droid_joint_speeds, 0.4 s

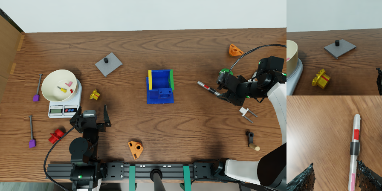R joints -17 91 68 -57 -27 -78, 317 -273 141, 28 39 -88, 87 -48 7, 46. L joints 1 1 1 -8 -3 4, 241 263 169, 98 8 -15, 7 -99 -9, 92. Camera 68 33 799, 34 4 -94, 0 -100 -4

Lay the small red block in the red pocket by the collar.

[-0.83, 0.65, 0.08, -0.01, -0.58, -0.61, 0.51, 0.00, 0.00, 0.00, 0.00, 0.00, 0.00, 0.01]
